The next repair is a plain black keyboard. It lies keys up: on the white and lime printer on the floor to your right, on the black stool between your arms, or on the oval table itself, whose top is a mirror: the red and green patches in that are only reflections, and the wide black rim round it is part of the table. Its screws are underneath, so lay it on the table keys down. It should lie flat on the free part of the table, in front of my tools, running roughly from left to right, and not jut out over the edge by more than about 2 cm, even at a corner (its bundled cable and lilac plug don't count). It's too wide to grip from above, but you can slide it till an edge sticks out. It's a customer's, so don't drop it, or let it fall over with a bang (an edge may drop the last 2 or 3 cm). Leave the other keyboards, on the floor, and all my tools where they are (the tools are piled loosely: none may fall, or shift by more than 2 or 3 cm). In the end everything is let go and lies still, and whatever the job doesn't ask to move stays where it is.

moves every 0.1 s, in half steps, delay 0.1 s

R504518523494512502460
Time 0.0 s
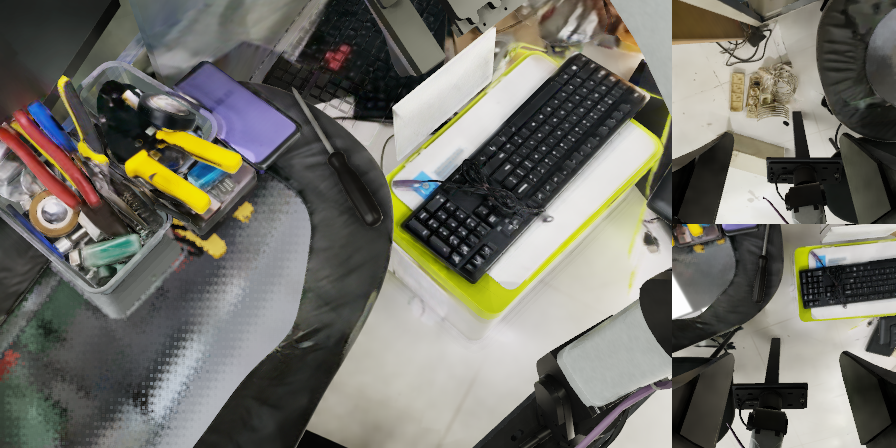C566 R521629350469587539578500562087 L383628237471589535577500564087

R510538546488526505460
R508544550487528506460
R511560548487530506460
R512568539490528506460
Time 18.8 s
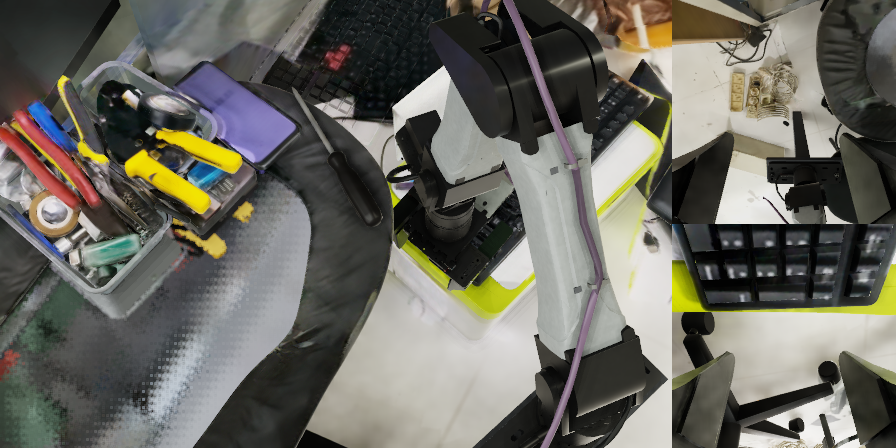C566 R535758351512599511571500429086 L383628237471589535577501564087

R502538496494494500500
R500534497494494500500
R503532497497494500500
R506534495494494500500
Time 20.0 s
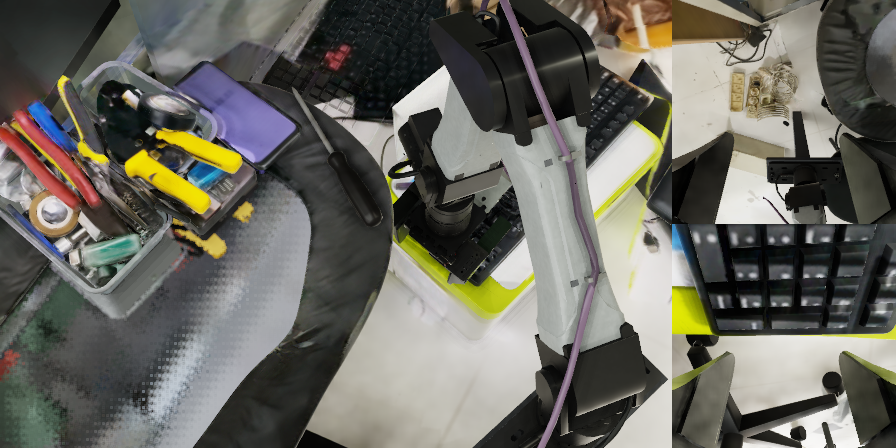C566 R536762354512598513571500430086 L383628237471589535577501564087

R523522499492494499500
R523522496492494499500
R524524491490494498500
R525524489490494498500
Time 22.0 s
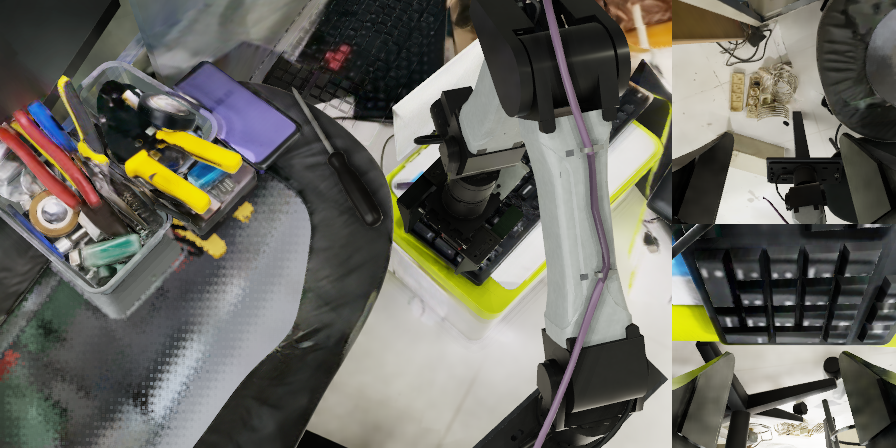C566 R538761358501600504570502429086 L383628237471589535577501564087

hold
R504502505
R504502505
R497486500502494499460
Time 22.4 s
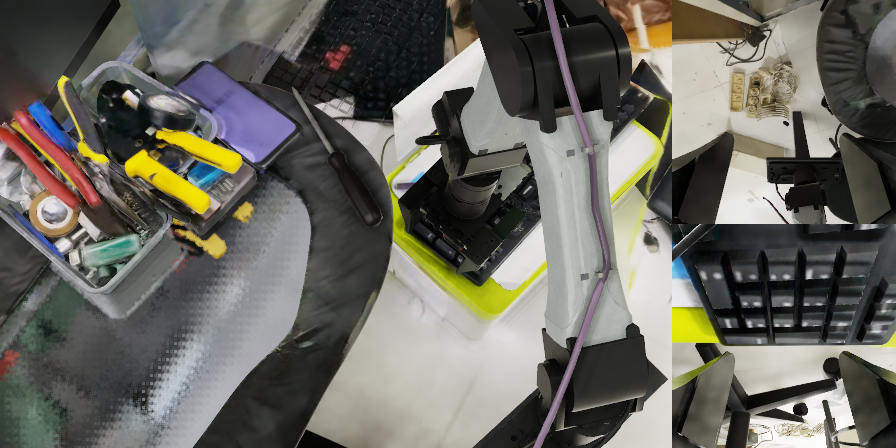C566 R539761357501600504570502429086 L383628237471589535577501564087

R492470494504488499460
R490470498507478499460
R493478501507470499460
R500492506507462499460
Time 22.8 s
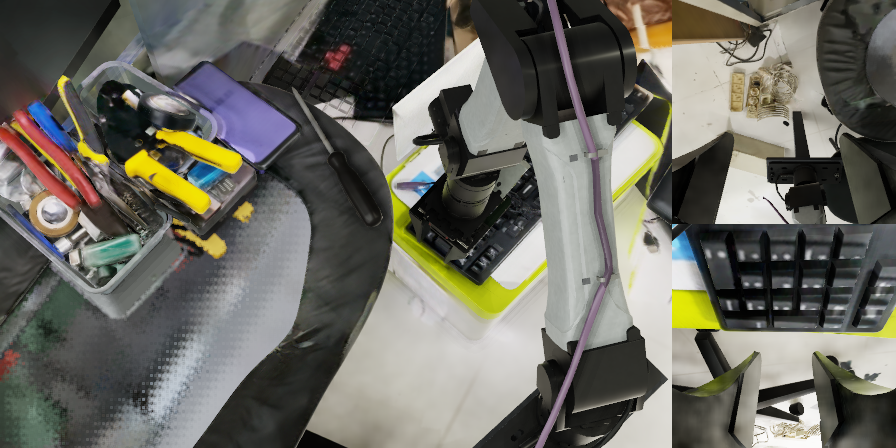C566 R538758357502600506573503432032 L383628237471589535577501564087

R503498500506458498478
R503498500506456498500
R501496504509454498500
R498490504510448497500
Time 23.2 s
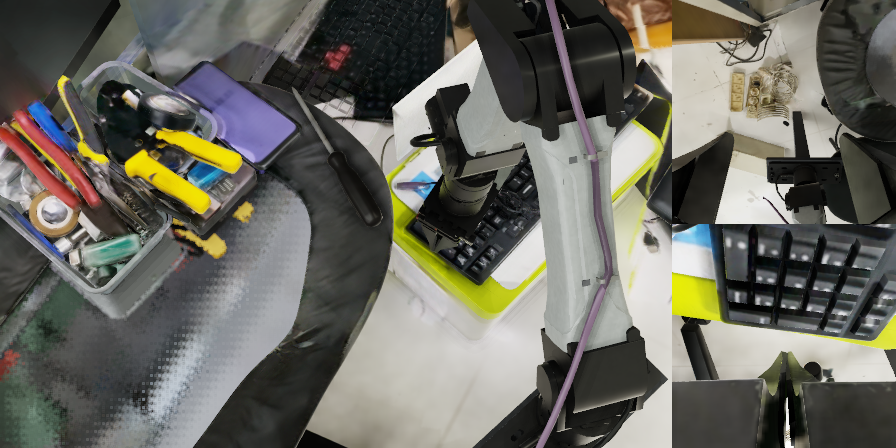C566 R538757357502600509583504444000 L383628237471589535577501564087

R494486502513442497500
R491484502513438497500
R490484503515436496500
R490486503515436496500
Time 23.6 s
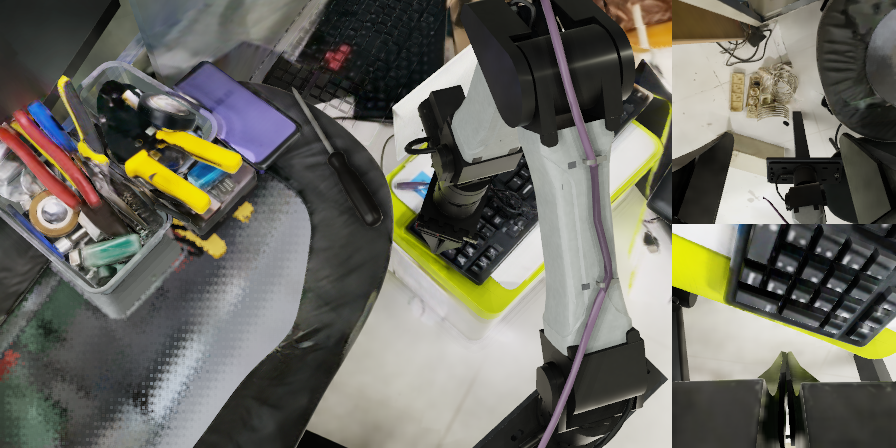C566 R537755356500599514594504466000 L383628237471589535577501564087

R488490502515436496500
R490492503516436497500
R488494505516436497500
R487496506516436497500
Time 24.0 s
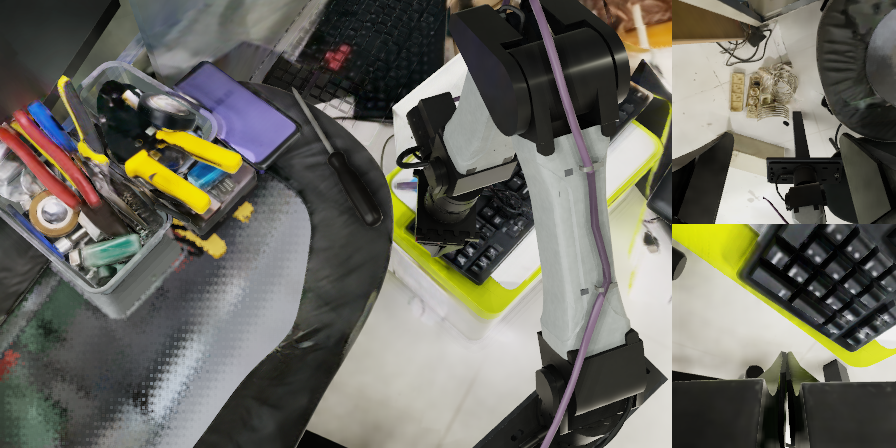C566 R536754354498598519600503494000 L383628237471589535577501564087

R484498508517436499500
R482500510517434499500
R482502510516434500500
R482504513517434501500
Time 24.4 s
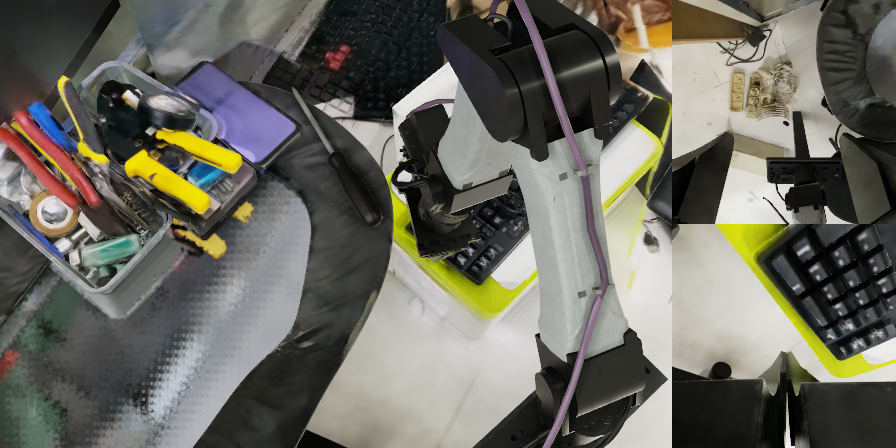C566 R535754353495597523598499522000 L383628237471589535577501564087

R481508511517434501500
R481514508515434503500
R480518507514434501500
R483520504510448502500
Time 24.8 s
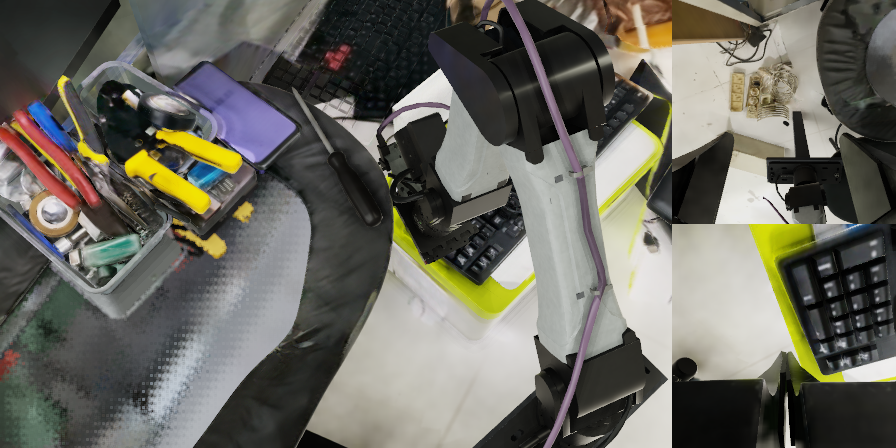C566 R533754354490595529588495548000 L383628237471589535577501564087

R486526496507452502500
R491534489504454502500
R491536486503454500500
R491530486500464503500
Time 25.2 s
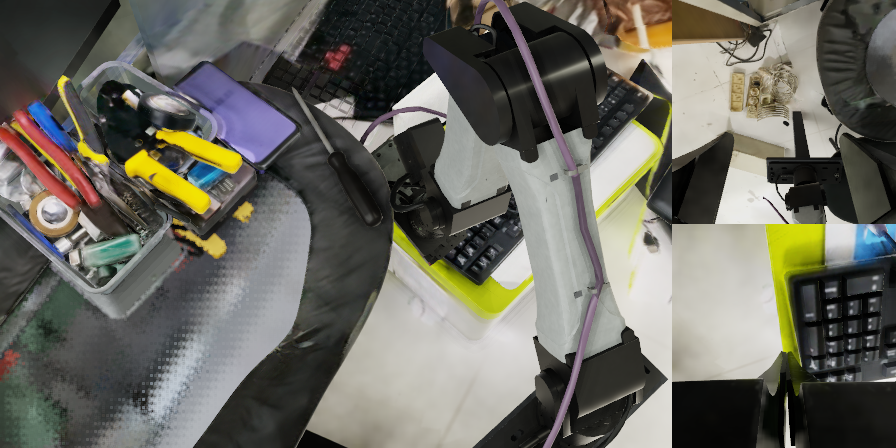C566 R533755355485594531577491564000 L383628237471589535577501564087

R489522491500474503500
R489518491498482504500
R491518486497486505500
R493520485495488504500
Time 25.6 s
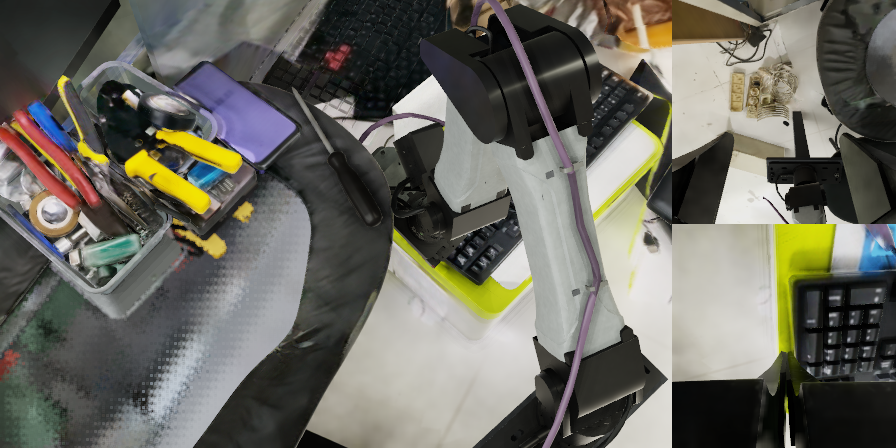C566 R532756355483593532571489570000 L383628237471589535577501564087

R492520484495488504500
R493516485495492504500
R494510492497494503500
R494502500
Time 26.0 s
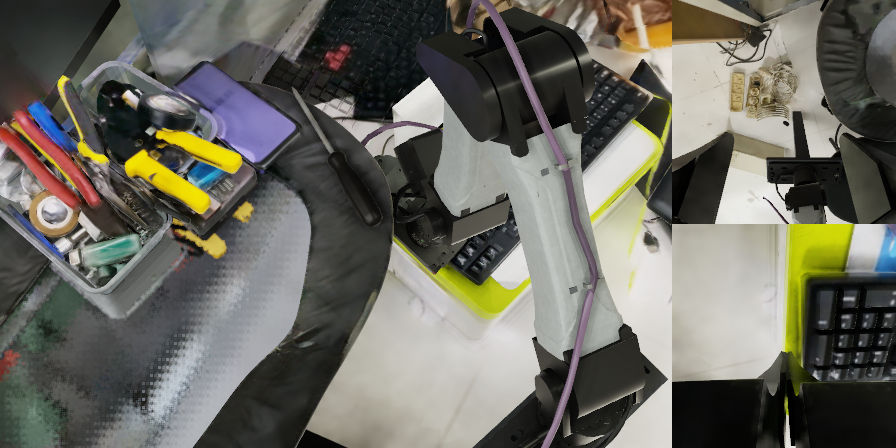C566 R532758353481594529568491573000 L383628237471589535577501564087

hold
hold
hold
hold
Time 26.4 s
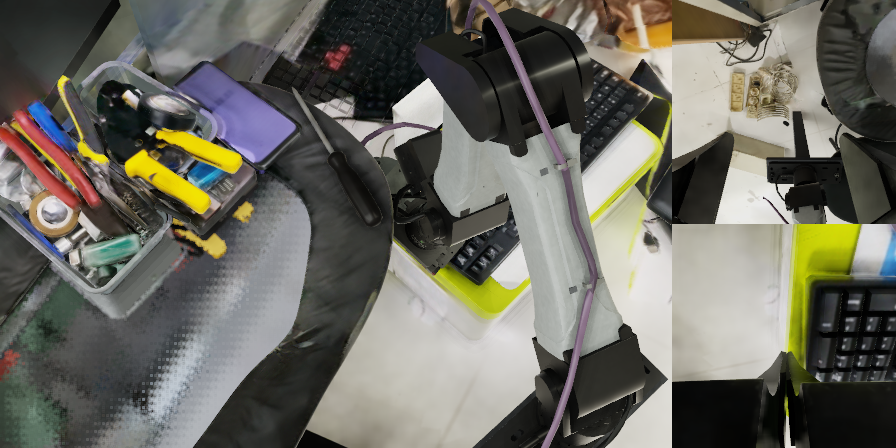C566 R531758353480594528567492574000 L383628237471589535577501564087

R501506502
R501512502
R500518503
R498518507
R496512511
R499508514
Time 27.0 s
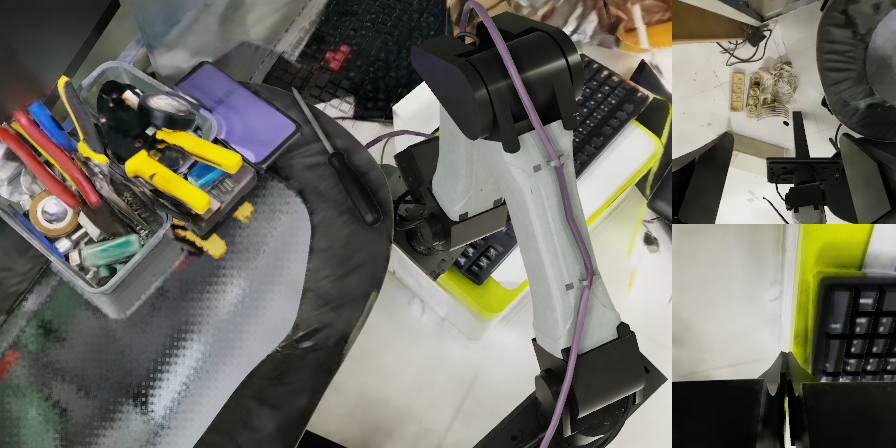C566 R532761352480594527567493574000 L383628237471589535577501564087

R501508517
R503506516
R508504516
R511502519
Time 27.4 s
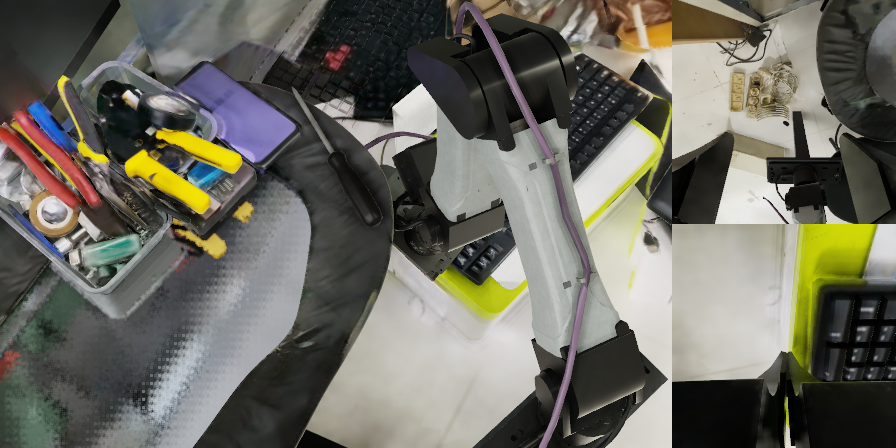C566 R531763353480594527566492574000 L383628237471589535577501564087

R511500519
R517500520
R518500516
R519500513
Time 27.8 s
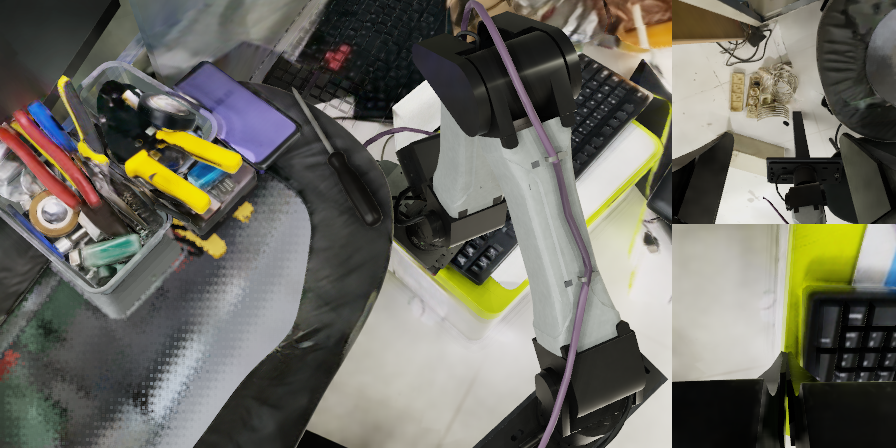C566 R532763355479594529566492575000 L383628237471589535577501564087

R517500514
R517500511
R519500513
R519500510
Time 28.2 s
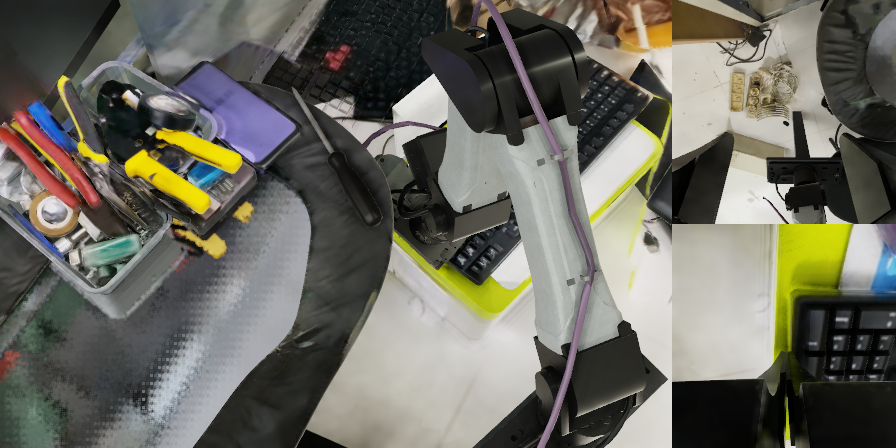C566 R533763357478593529566492575000 L383628237471589535577501564087

R521500516
R525498521
R527496527502504496500
R529494531503504495500
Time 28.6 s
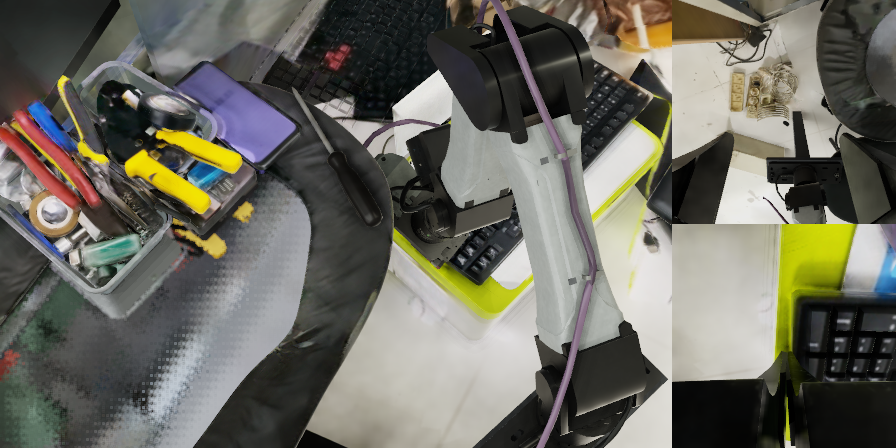C566 R533763357476593526566495575000 L383628237471589535577501564087

R530494532505504493500
R534494537505504491500
R539494540508506491500
R542494543508506491500
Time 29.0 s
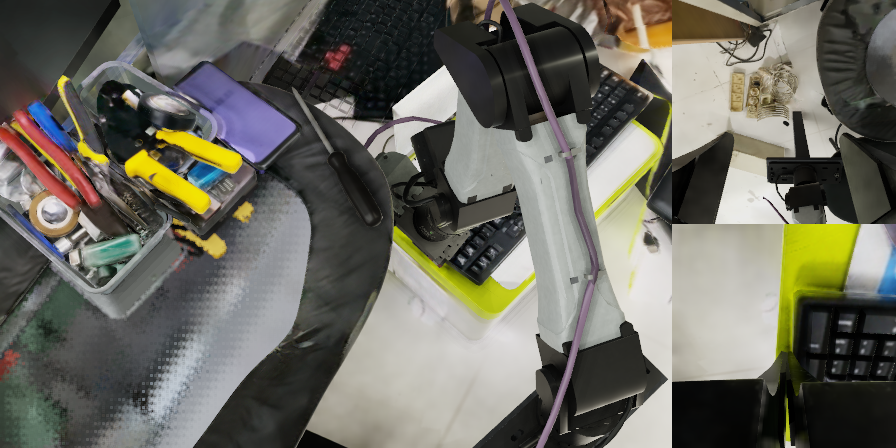C566 R533763357474593524565499576000 L383628237471589535577501564087

R545494548511506488500
R549494553511506485500
R500500500500500500500
R500500500500500500500
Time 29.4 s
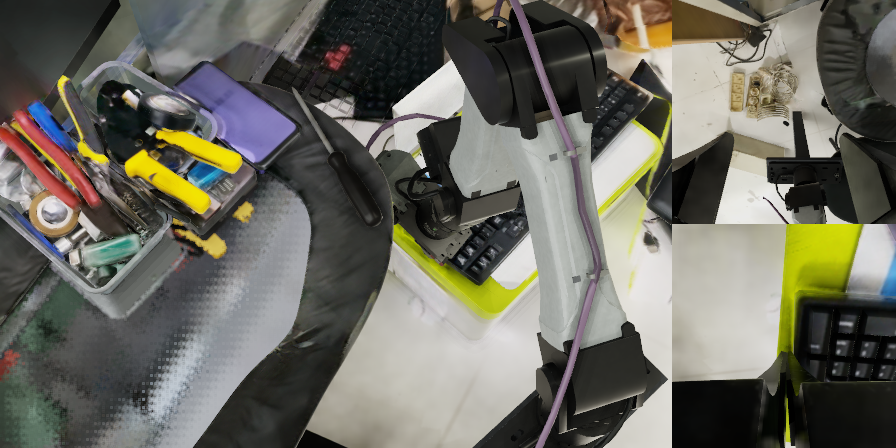C566 R533763356471593521565503576000 L383628237471589535577501564087

hold
R508500504
R509500511
R510498515503504495500
R512498521505504493500
R511498519505504493500
R515498527506504492500
R514496532506504492500
R515494537508506491500
R516494541508504491500
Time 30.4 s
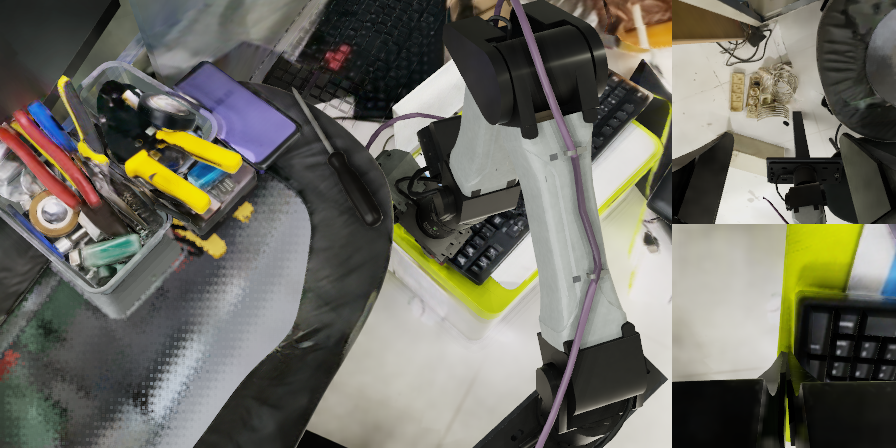C566 R532763356471593521565504576000 L383628237471589535577501564087

R517492546509506489500
R520492551511506488500
R522490557514506488500
R523490562515506487500
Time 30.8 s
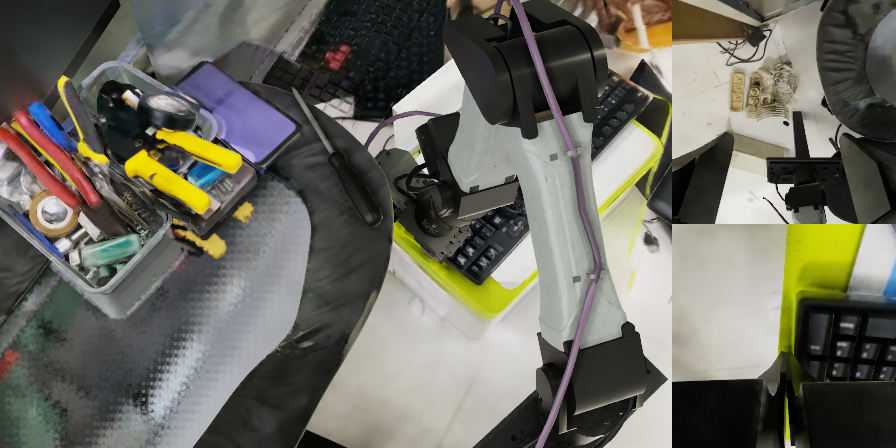C566 R532763356471594518565505576000 L383628237471589535577501564087

R524490566518506487500
R528488571520506486500
R530488574522508486500
R534488578522508486500
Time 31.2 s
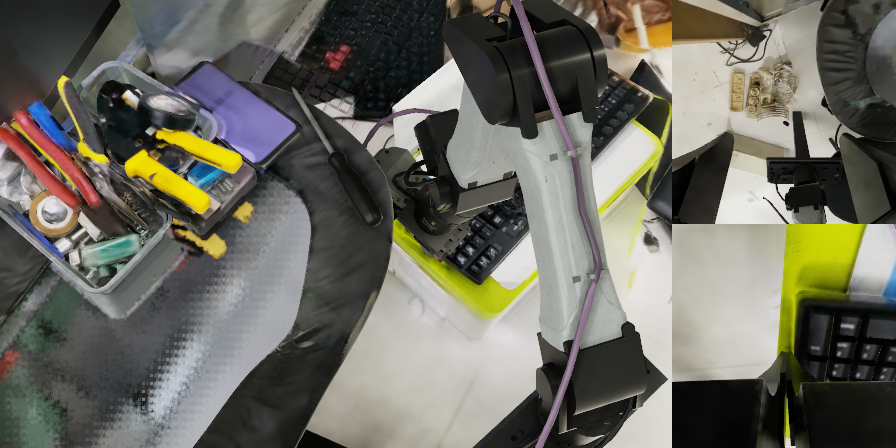C566 R532763357472594517565505576000 L383628237471589535577501564087

R538488573521508485500
R541488570520508486500
R539490562517508486500
R540490558515506487500
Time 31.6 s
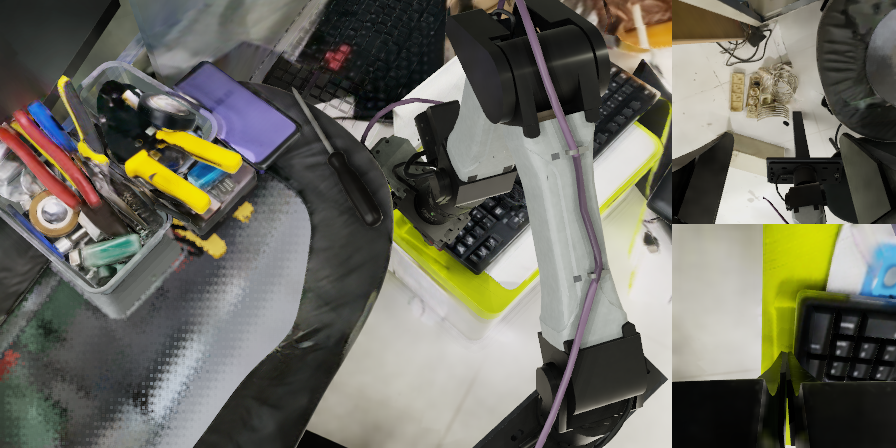C566 R533763362473594521565502576000 L383628237471589535577501564087

R543490555514506486500
R546490555513506487500
R546492552513506487500
R544492549510506487500
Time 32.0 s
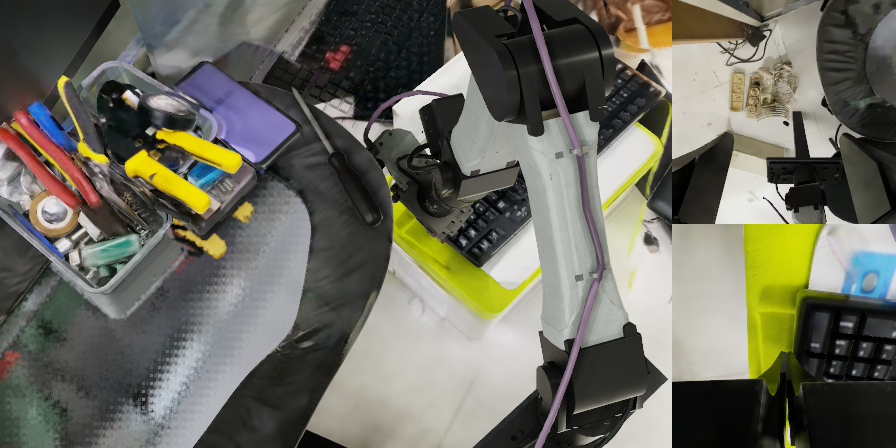C566 R534762365473594523566500575000 L383628237471589535577501564087

R539494540510506487500
R538494536510506487500
R537494534510506487500
R537494534510506487500
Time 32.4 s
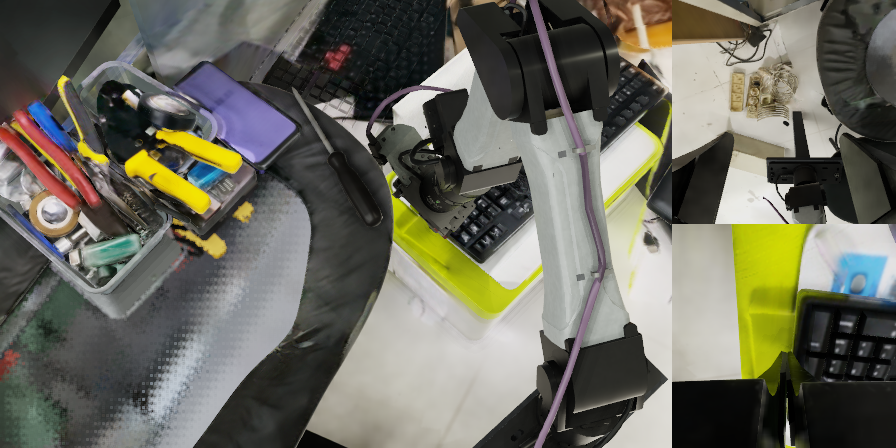C566 R535762366473594523566500575000 L383628237471589535577501564087

R537494534510506487500
R537494534510506487500
R535494533510506487500
R529494528508504488500
R517496517506502492500
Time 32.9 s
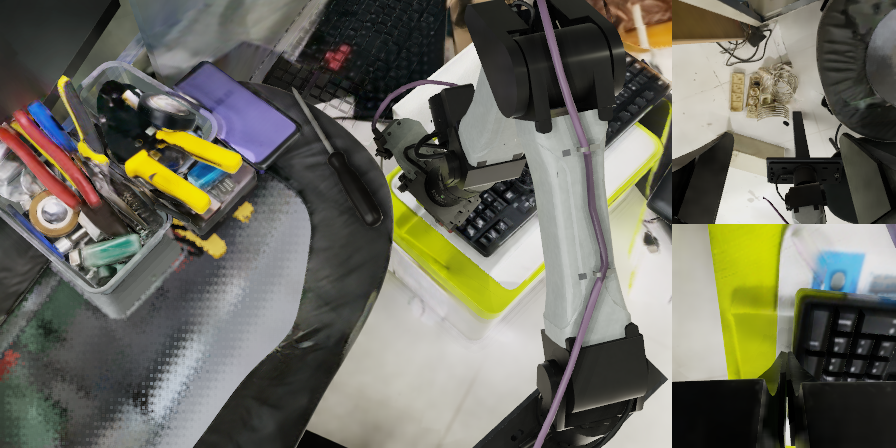C566 R538762369476594525567497574000 L383628237471589535577501564087

R504498507
hold
R497498503
R496498501
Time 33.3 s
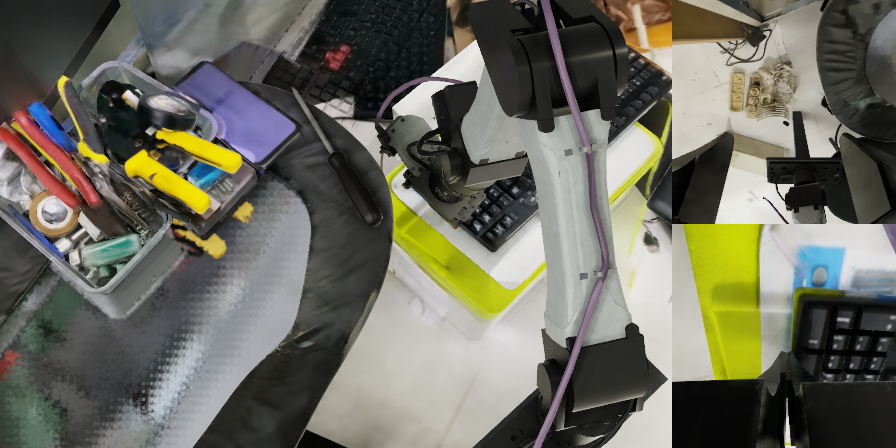C566 R540762370479594527567494574000 L383628237471589535577501564087

R496498501
R496498501
R496498501
R496498501
R496498501
R496498501
R496498498
R496498498
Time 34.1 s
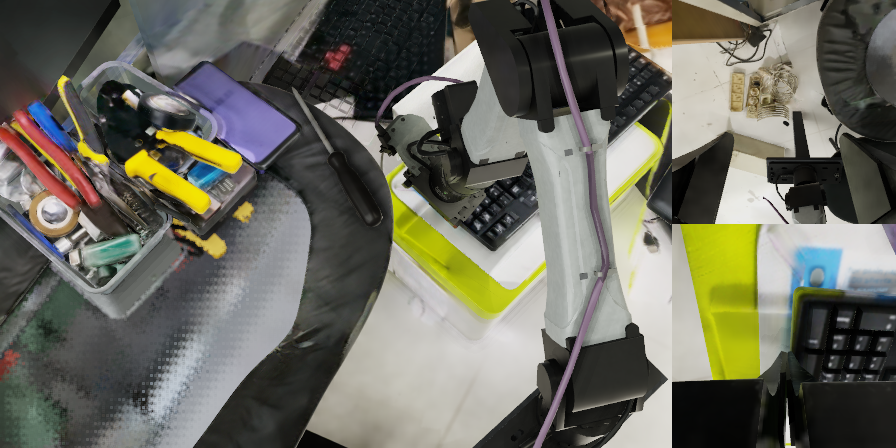C566 R540762371480594528567493574000 L383628237471589535577501564087

R496498498
R496498498
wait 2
R501498502
R505500506
R511500509
R514500514
R516500516
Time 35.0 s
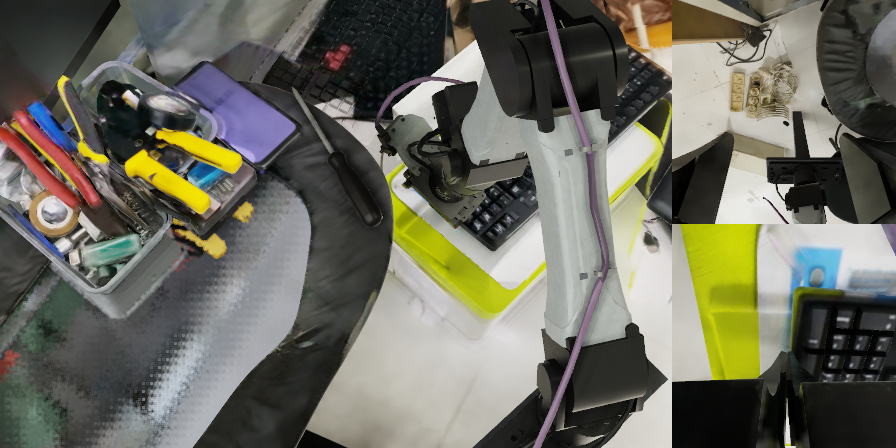C566 R540762371480594528567493574000 L383628237471589535577501564087

R521500519
R522500520
R524500519
R525502518
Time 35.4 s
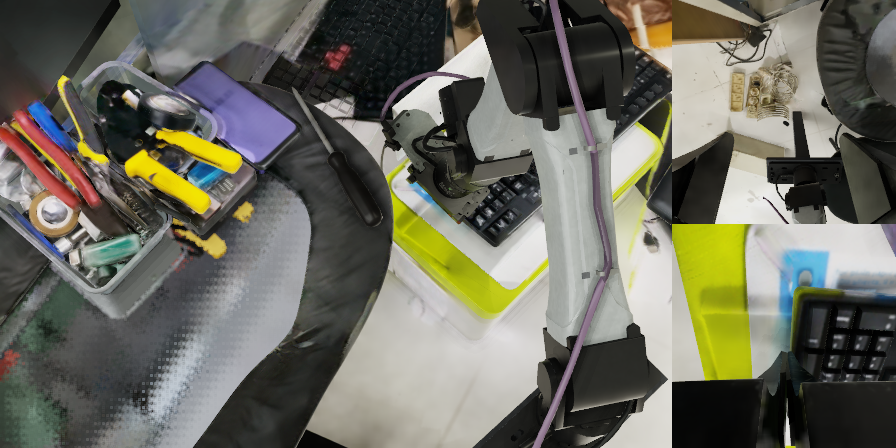C566 R541761373478593529568493573000 L383628237471589535577501564087

R524504514
R526504512
R525506511
R526508509493498498500
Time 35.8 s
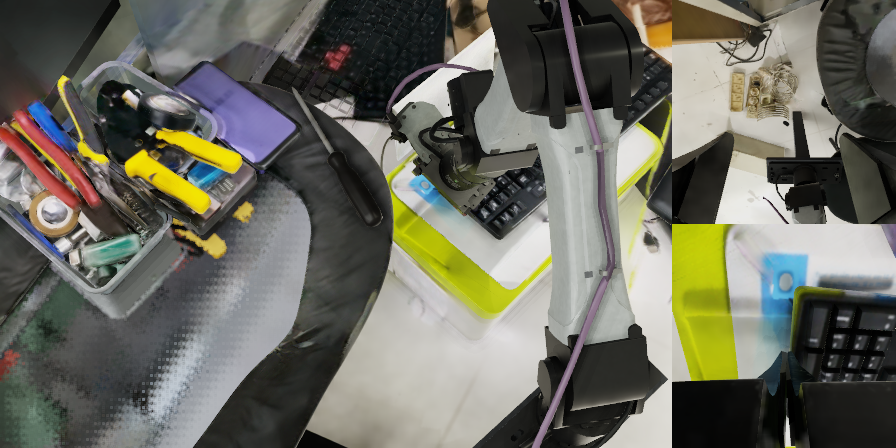C566 R543761375478593530568492573000 L383628237471589535577501564087

R526508509493498498500
R525510505493498498500
R525512502493498498500
R524514501492500499500
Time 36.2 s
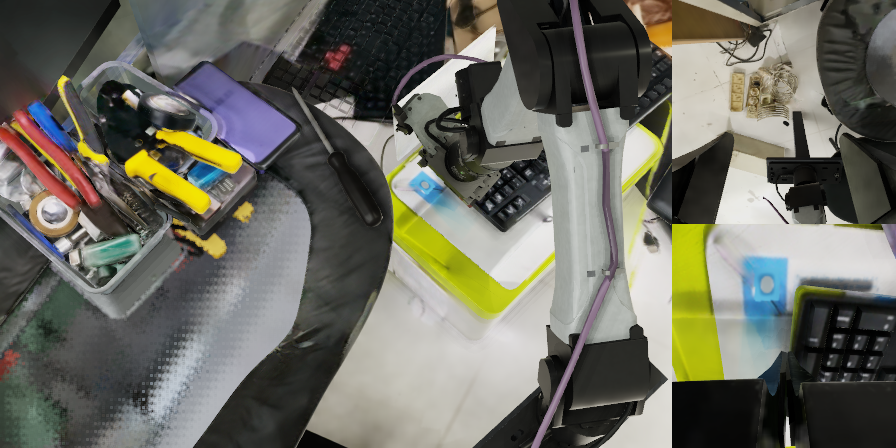C566 R546760378478593531568491573000 L383628237471589535577501564087

R524514501492500499500
R525514502492500499500
R525514502493498498500
R522514498493498498500
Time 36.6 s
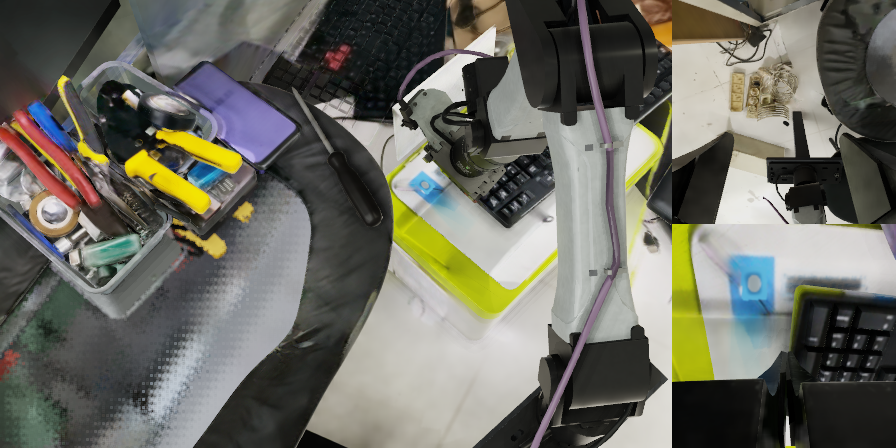C566 R547760380478593531568492573000 L383628237471589535577501564087

R518514493493498498500
R515516490492500499500
R514516491492500499500
R514514491492500499500
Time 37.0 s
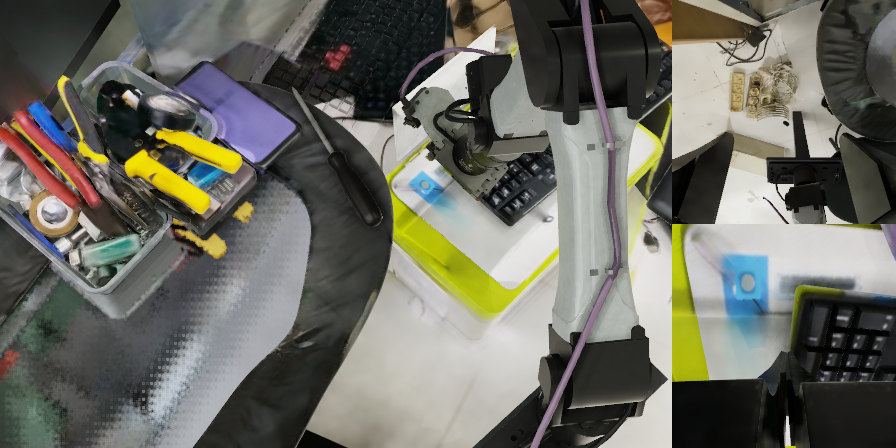C566 R548760380478593531568491573000 L383628237471589535577501564087

R514512491493500498500
R511508491
R509508492
R509506492
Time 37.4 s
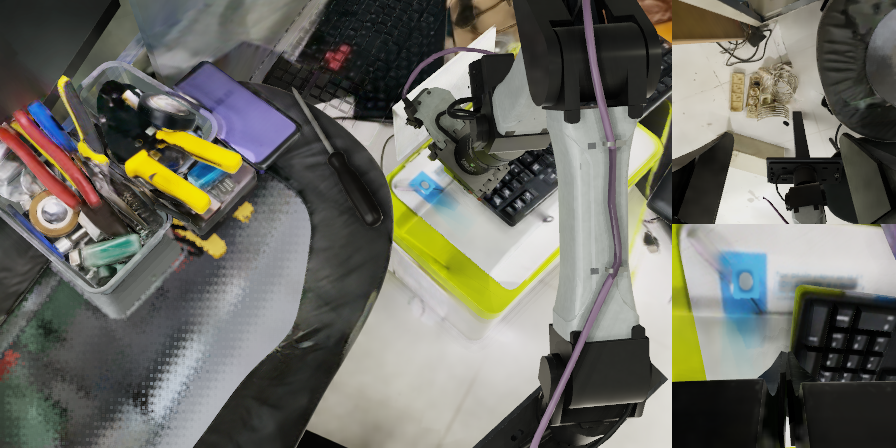C566 R549761380478593529567493574000 L383628237471589535577501564087

R506506492
R506506492
R497502484
R487500475
R486488468
R485474460
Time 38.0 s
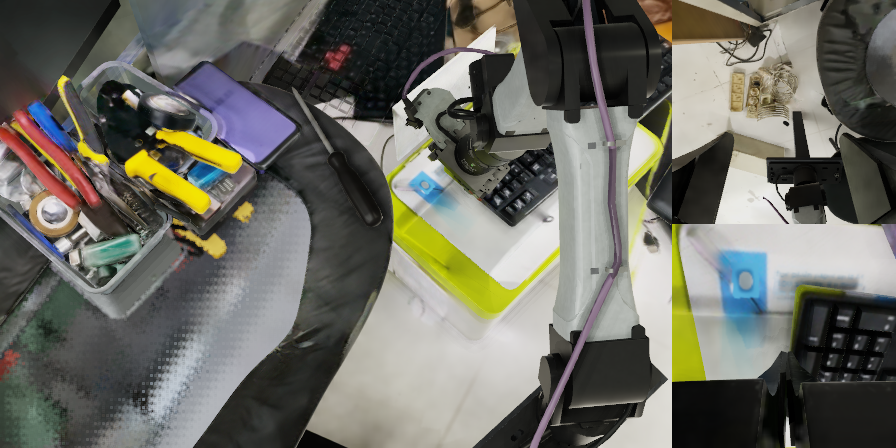C566 R549761380478593529567493574000 L383628237471589535577501564087

R489454462
R486430480501500507500
R480434498505498509500
R476454496501498510500
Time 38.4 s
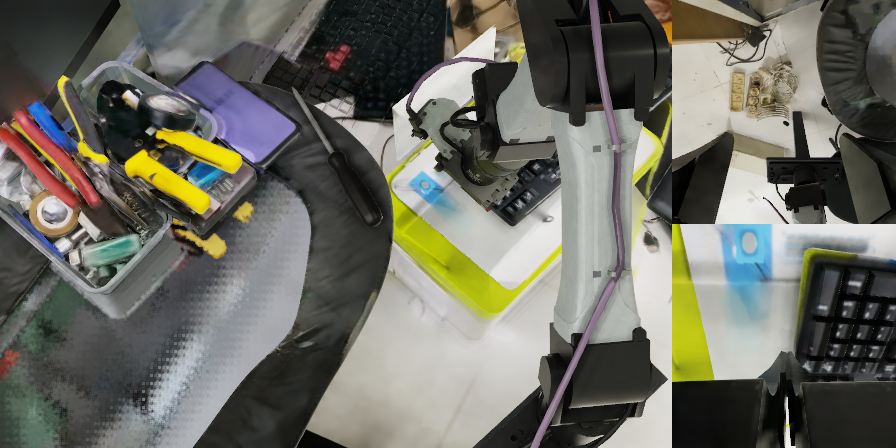C566 R552758376484594529568489573000 L383628237471589535577501564087

R473478481495498509500
R470488470492498509500
R471488472492498509500
R468488472492498509500
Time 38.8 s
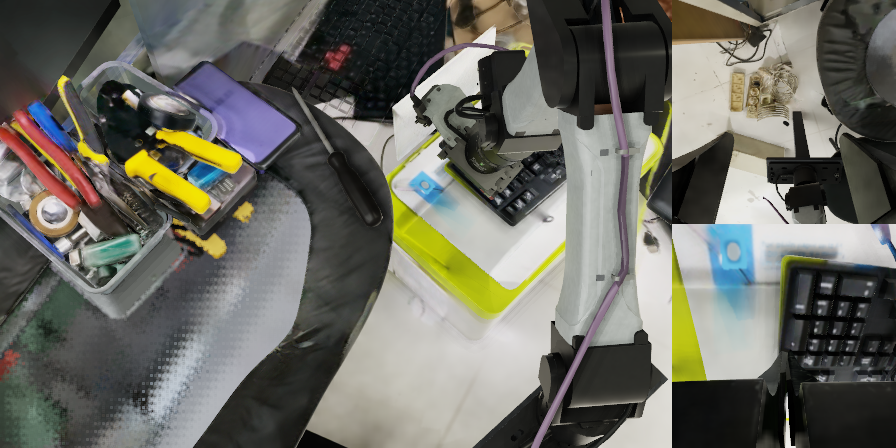C566 R553755378484594531568487572000 L383628237471589535577501564087

R470486480493498511500
R472486492498498510500
R477490498499498508500
R483496496498500507500
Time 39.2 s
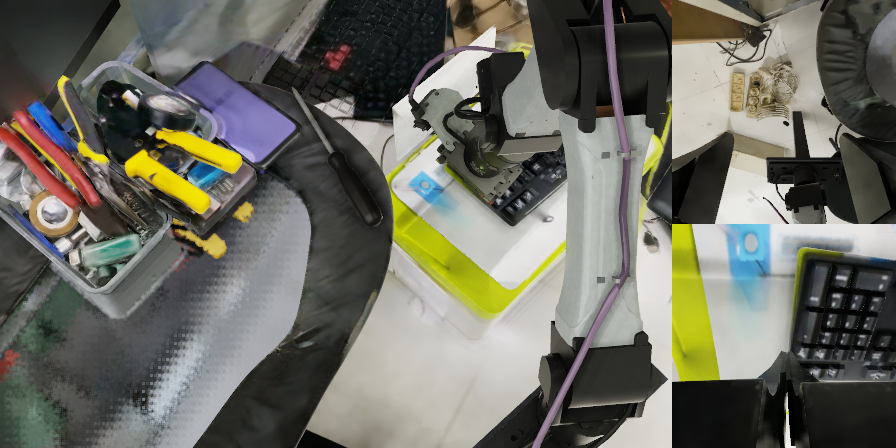C566 R551754376482594529567490573000 L383628237471589535577501564087

R492502494
R497502497
hold
hold
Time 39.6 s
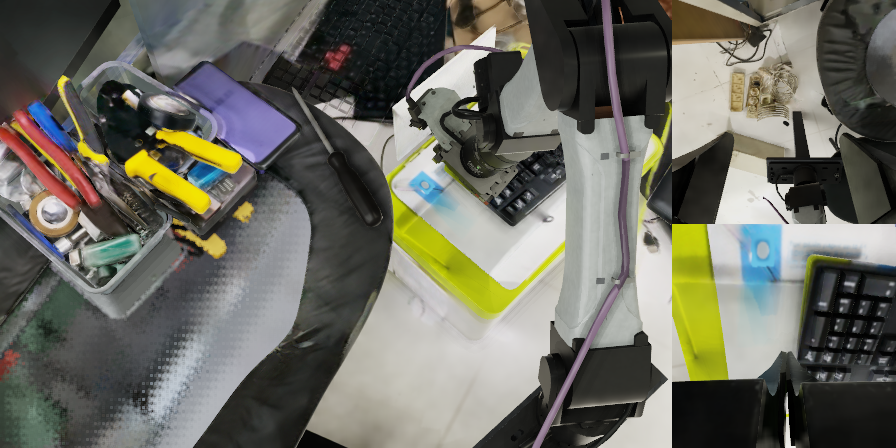C566 R549753375479594528568493573000 L383628237471589535577501564087

R511490507503514503540
R523478512505528506540
R534476521507540512540
R541478533510548515540
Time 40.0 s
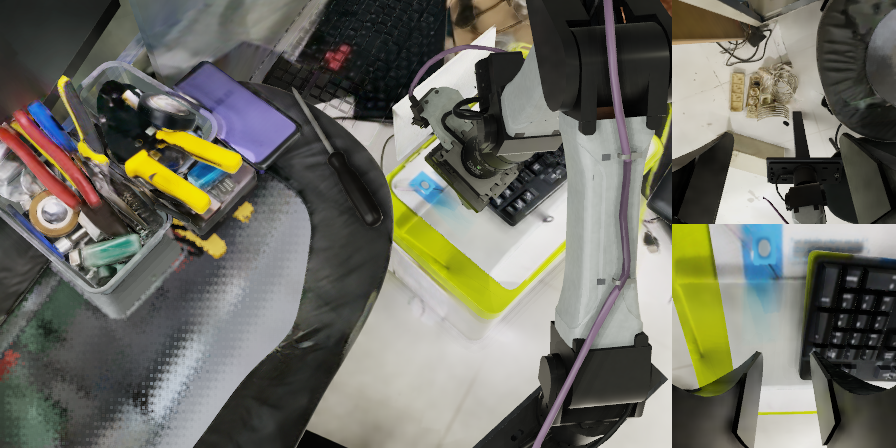C566 R550752374479594528572495569041 L383628237471589535577501564087

R551484539513552518540
R552486543514552520526
R560482546516550523508
R568476550518548524500
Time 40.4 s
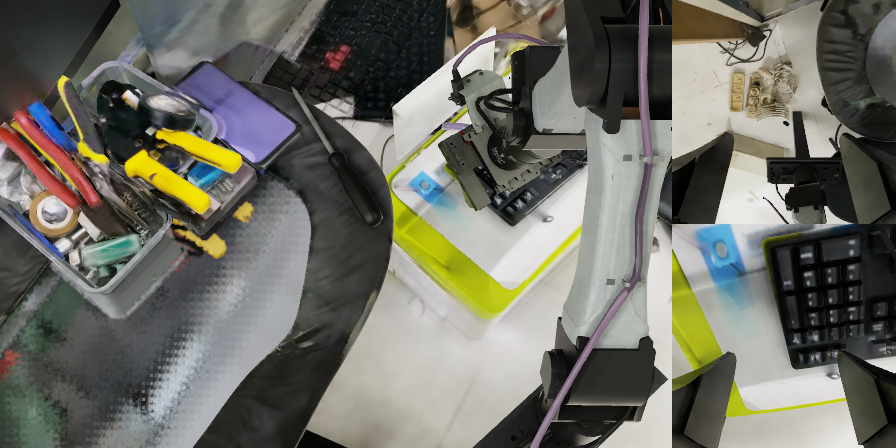C566 R557750377480592535587501549085 L383628237471589535577501564087

R578470549521546525500
R585464551523544525500
R564466551523530518500
R566464551524528516500
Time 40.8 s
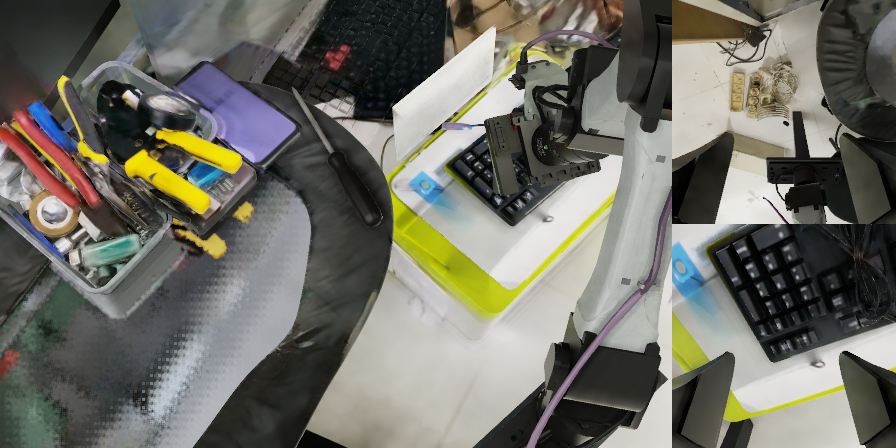C566 R569748379479588543596511525086 L383628237471589535577501564087

R574462550526526515500
R572460552524524514500
R590456555526528512500
R594454557527530514500
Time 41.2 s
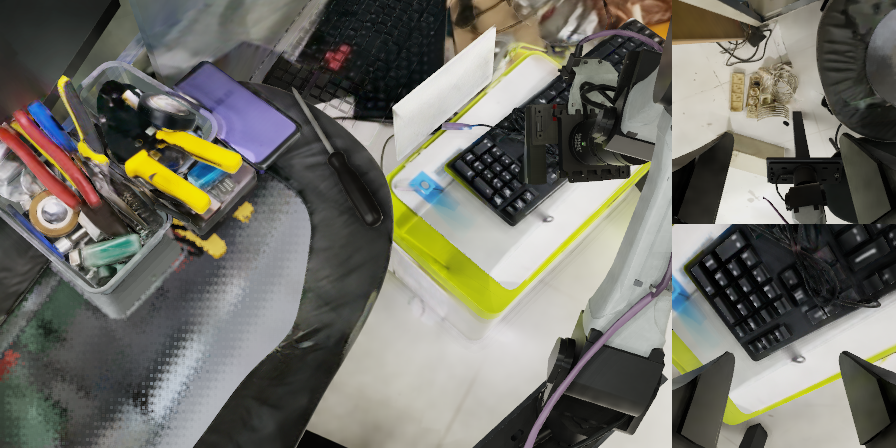C566 R576746380478585548597518513086 L383628237471589535577501564087

R584458550526526512500
R588462549524528514500
R591466549524530514500
R578470549522526510500
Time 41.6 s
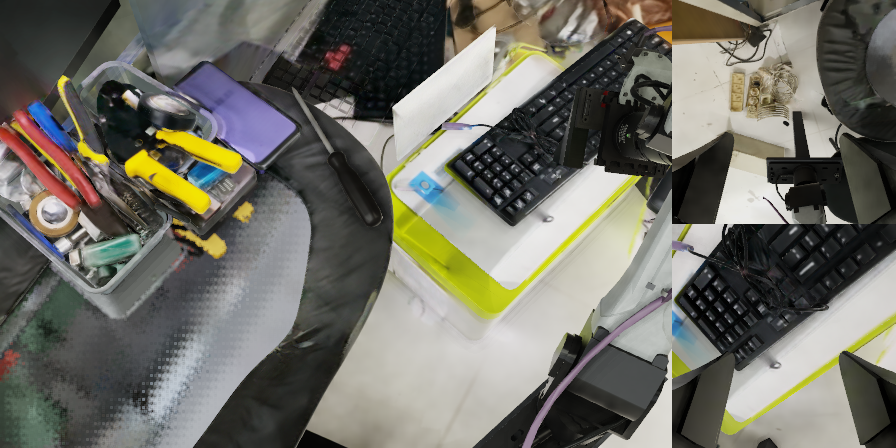C566 R588742383480580557597526499086 L383628237471589535577501564087

R581480547519530513500
R583492546517534517500
R589502550518540521500
R590518548516544526500
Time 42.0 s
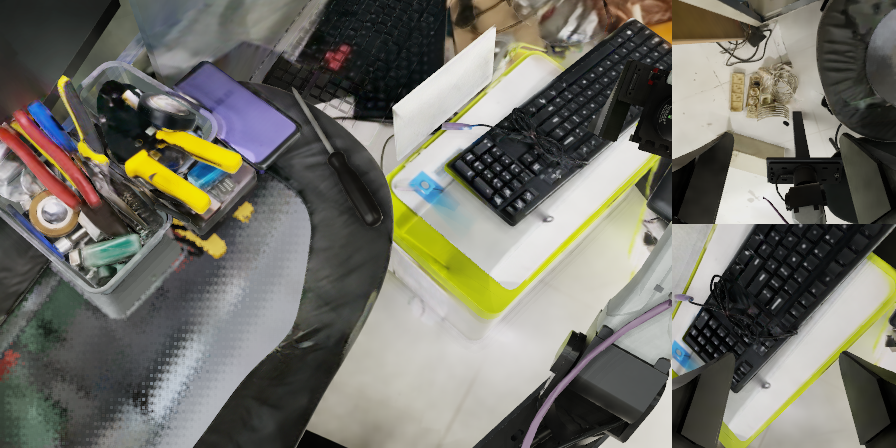C566 R602736391485572567593534484086 L383628237471589535577501564087

R580530548513544528500
R572532555513544528500
R565532563516544528500
R564534564516546528500
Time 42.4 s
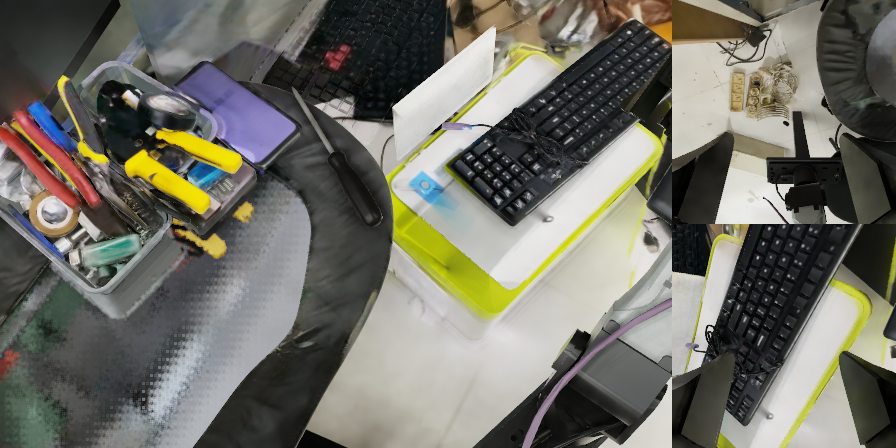C566 R612738396491569572583545468086 L383628237471589535577501564087

R560540565516546528500
R557544567514546530500
R552546568516544528500
R546546564515542524500
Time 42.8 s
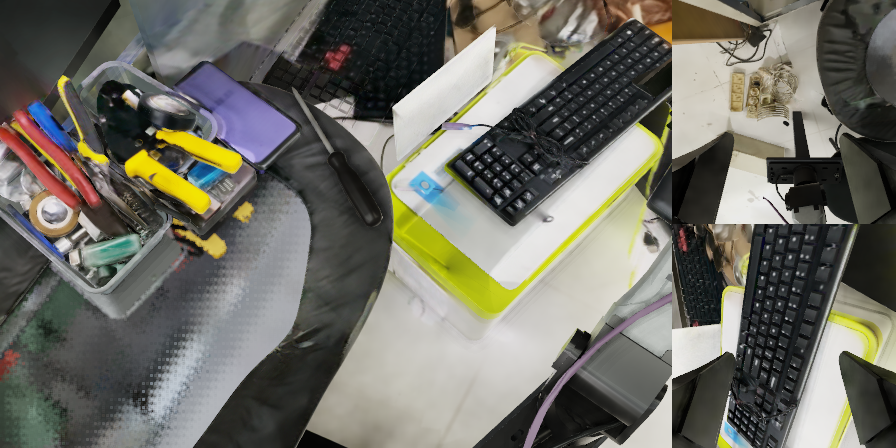C566 R619743407496564577564561453086 L383628237471589535577501564087

R538542554513536518500
R533540545510530512500
R528534542509522505500
R519532539508516501500
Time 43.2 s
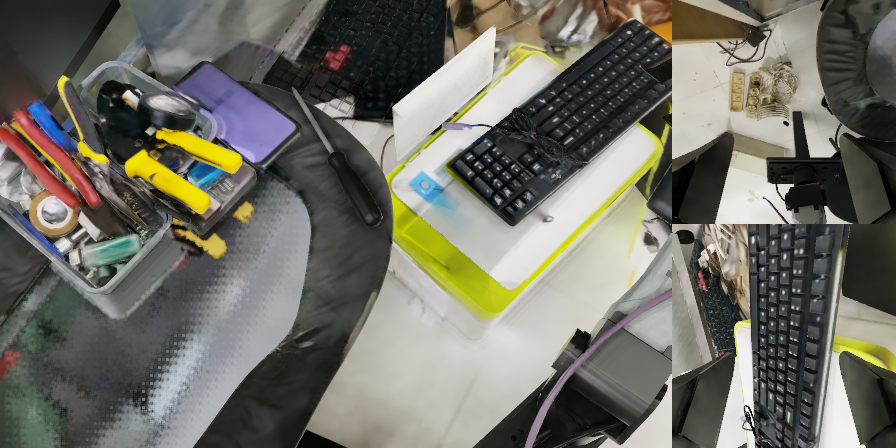C566 R623748413500561579547570446086 L383628237471589535577501564087

R516532531507512499500
R515532527507510496500
R518534524507510496500
R516534523507510496500
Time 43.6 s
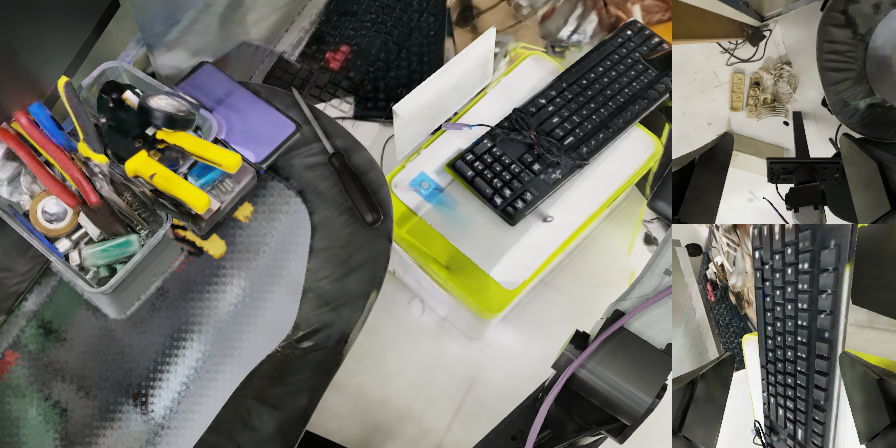C566 R624749417501560580543572445086 L383628237471589535577501564087

R516534523506510495500
R515530518506508495500
R514526514506506492500
R515524511506506492500
